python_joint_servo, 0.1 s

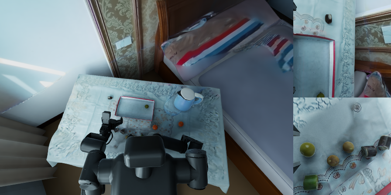R joints -21 -22 69 -124 -104 66 -88, 150 55 83, 21 26 -94, 78 -62 0, 41. L joints 22 12 10 -159 25 80 5, 350 223 199, 78 -13 -62, -16 -99 1, 107. Camera 24 -17 1221, 42 0 -91, -1 -100 -1
right.servo_j([-0.358, -0.383, 1.202, -2.168, -1.811, 1.148, -1.538])
right.gripper.move(0.041)
left.servo_j([0.386, 0.213, 0.181, -2.782, 0.428, 1.400, 0.083])
left.gripper.move(0.107)

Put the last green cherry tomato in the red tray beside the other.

right.gripper.move(0.043)
